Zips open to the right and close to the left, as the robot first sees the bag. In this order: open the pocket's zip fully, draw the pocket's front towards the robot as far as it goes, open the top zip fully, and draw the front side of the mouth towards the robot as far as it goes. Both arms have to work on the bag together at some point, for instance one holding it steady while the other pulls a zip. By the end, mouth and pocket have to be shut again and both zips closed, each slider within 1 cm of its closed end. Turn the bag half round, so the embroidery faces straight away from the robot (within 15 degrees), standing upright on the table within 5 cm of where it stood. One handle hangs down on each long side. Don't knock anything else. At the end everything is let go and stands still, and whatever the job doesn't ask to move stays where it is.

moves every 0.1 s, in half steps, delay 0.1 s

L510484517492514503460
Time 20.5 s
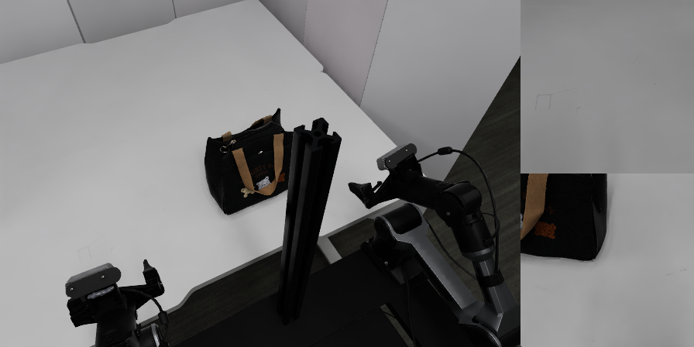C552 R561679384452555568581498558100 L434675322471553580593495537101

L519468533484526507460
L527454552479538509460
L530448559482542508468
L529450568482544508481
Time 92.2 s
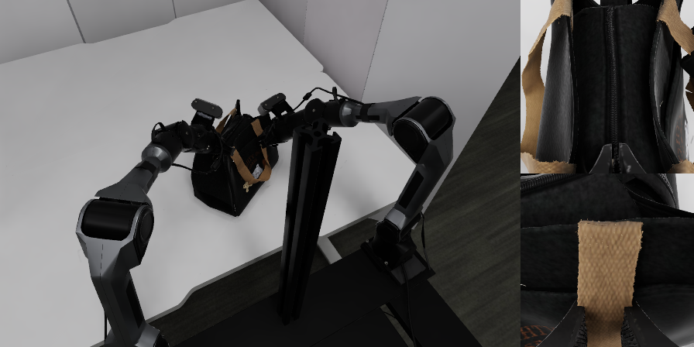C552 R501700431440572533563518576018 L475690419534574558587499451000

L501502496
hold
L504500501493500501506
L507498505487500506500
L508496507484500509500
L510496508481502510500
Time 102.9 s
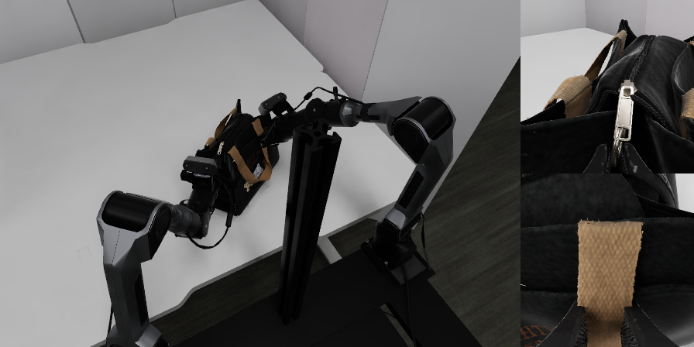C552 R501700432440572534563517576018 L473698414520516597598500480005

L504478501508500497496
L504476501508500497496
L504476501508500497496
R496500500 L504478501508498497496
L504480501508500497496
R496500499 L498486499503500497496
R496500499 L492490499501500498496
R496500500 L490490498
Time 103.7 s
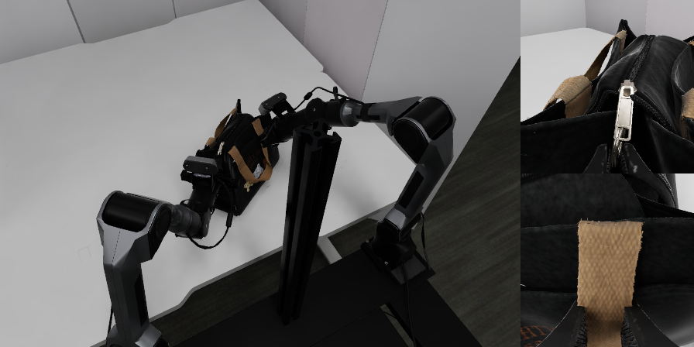C552 R501700432440572534563517576018 L473698413520516597598500480005

R496500500 L491488496494500500496
R496500499 L490484494487502501496
R496500500 L490482494480506503496
R496500500 L489480496480508503496
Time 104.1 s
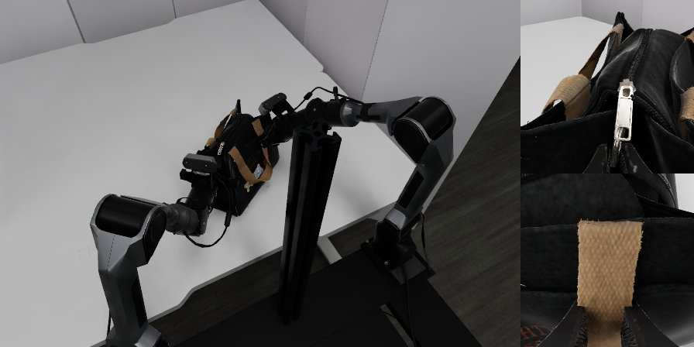C552 R501700432440573533563517576018 L473697412521523595598501478005

R496500500 L492480499480508503496
R496500500 L493482501480508503497
R496500500 L492486503487504499497
R496500500 L494488504
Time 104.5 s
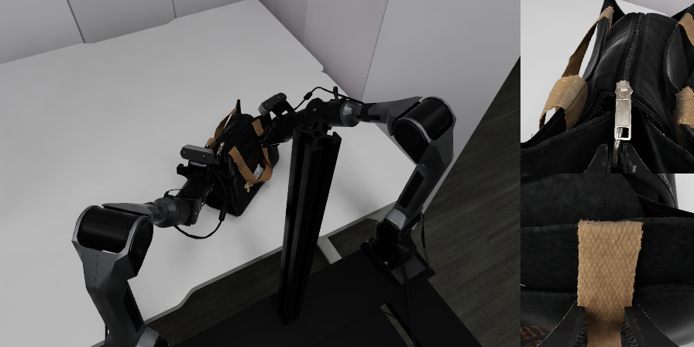C552 R501700432440573533563517576018 L472696411526536589596501471004

R496500500 L493488506
R496500500 L493488506502496494497
R496500500 L493488506502496494497
R496500500 L493488506502496494497
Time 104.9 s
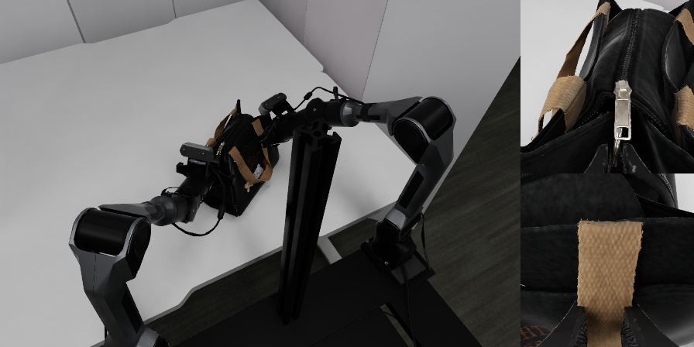C552 R501700432440573533563517576018 L472696411527538588595501470004

R496500500 L493488506504496495497
R496500500 L495490507504496495497
R496500500 L495490507504496495497
R496500500 L496490505
R496500500 L496490505
R496500500 L496492505
R496500500 L496492505
R496500500 L496490505503506497497
R496500500 L496488505504516500497
R496500500 L496488505506522500497
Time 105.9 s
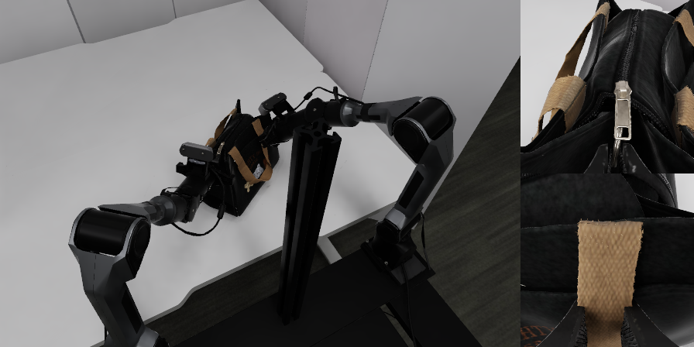C552 R501700432440572533563517576018 L472695411529537588595499469004

R494500498 L497494503505526504497
R493500495 L496506499501526507497
R494500498 L495528491494526510497
L495532491494518510498
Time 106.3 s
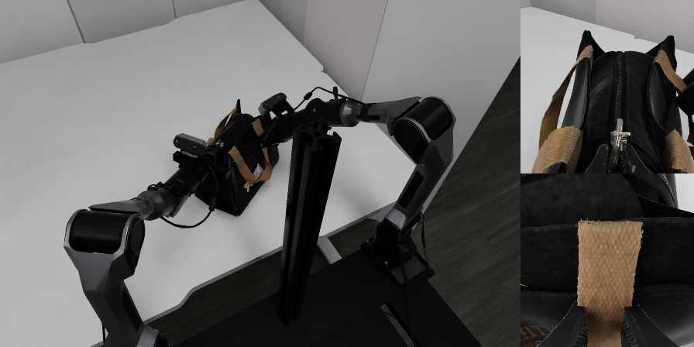C552 R501700432440572533563517576018 L473689414542529586590499457004

L495532491494510510498
L497532492494504510498
L497532492492502510498
L497532492492502510498
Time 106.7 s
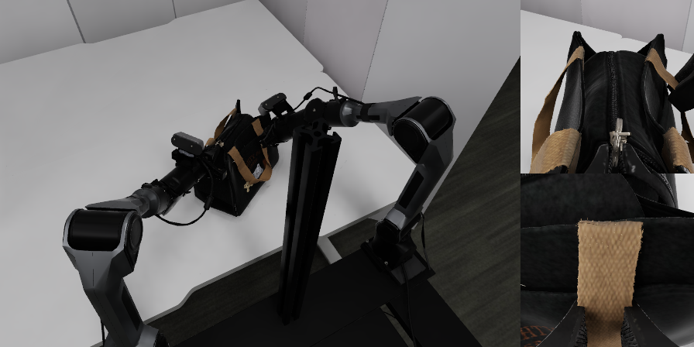C552 R501700432440572533563517576018 L472689414546529584588500452003

L497532492492502510498
L496530494493500508498
L496530494493500508498
L496528494493500506498
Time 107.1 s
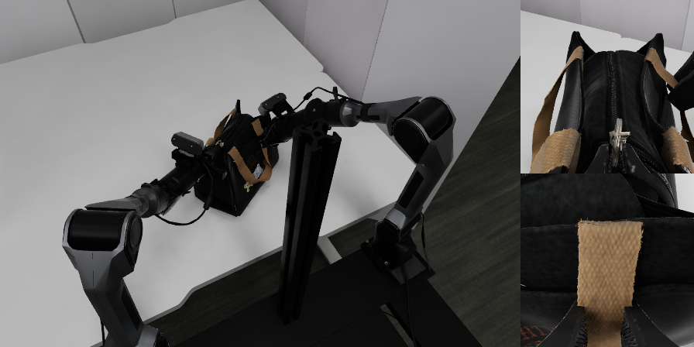C552 R501700432440572533563517576018 L472689414546529584587501452003

L496526494493500506498
L496524494493500506498
L496522494494500504498
L495518496
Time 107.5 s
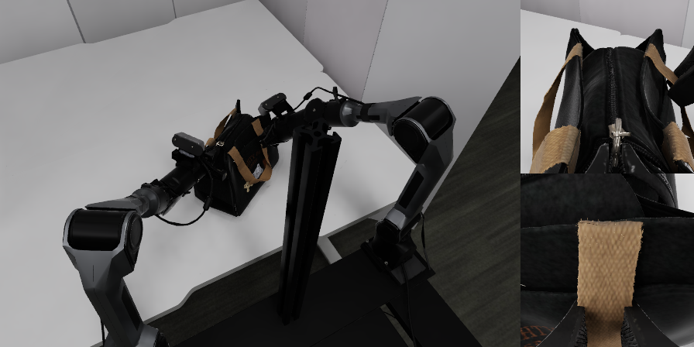C552 R501700432440572533563517576018 L472690413546531583587502451003

L497510497
L498504499
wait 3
L501502503496496500498
L504504506493494501498
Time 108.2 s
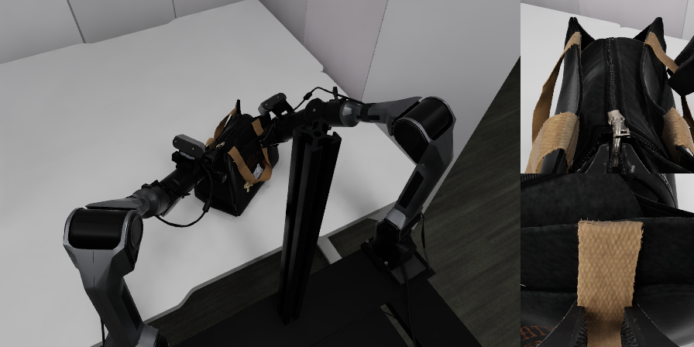C552 R501700432440572533563517576018 L472692413546532583587502451003

L508504507491492501498
L510498513492492499498
L510488513496494499498
L508488512
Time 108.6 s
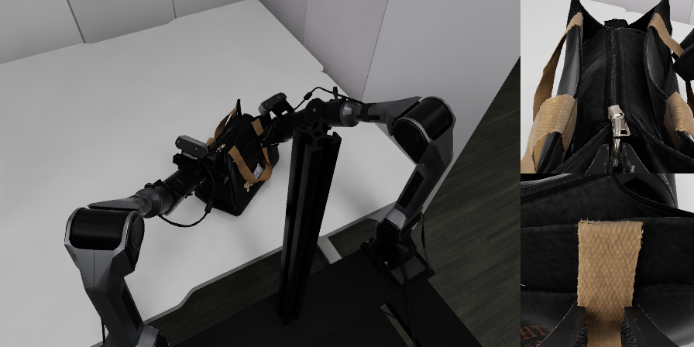C552 R501700432440572534563517576018 L472694413543538582588502453003

R496500499 L507488509
R496500499 L508488507
R495500496 L508488507
R495500496 L508488507
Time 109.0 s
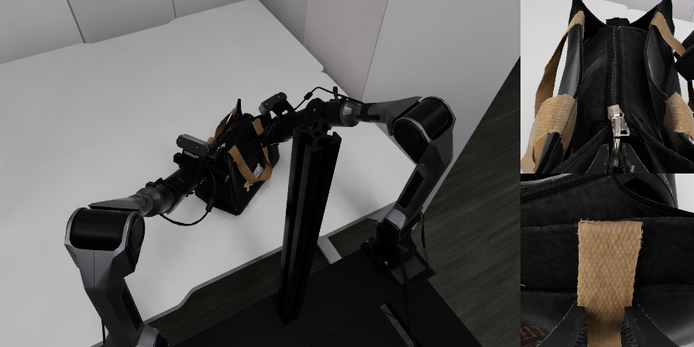C552 R501700432440572534564517575018 L472694413542539582589502454003

R495500496 L508488507
R495500496 L508488507
R495500496 L506482502496490499498
R495500496 L501476496490484503498
R495500496 L501474496485478505498
R497500497 L503470497483476504498
R496500499 L506466502481478503498
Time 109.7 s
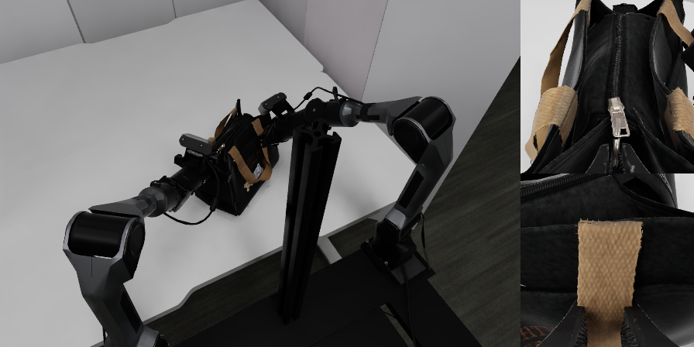C552 R501700432440572534563517576018 L472695412534547582592503460003

L507464505480480501498
L505462509478486500498
L506460511479490498498
L507460516479498498498
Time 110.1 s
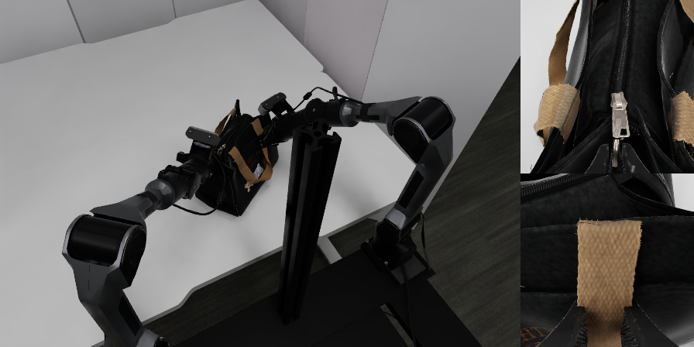C552 R501700432440572534563517576018 L473694411524560576594505466003

L507462520479504498498
L511466526479514498498
L510476528481520499498
L509482521487518499498
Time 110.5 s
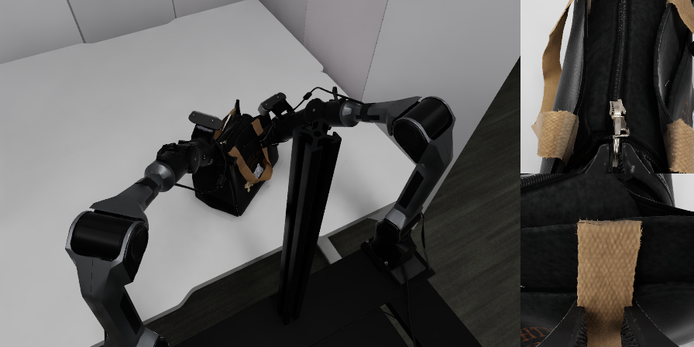C552 R501700432440572534563517576018 L474690414525570566592503462003

L506486517491516501498
L506488517494514500499
L507488520496516500499
L509488521496516500499
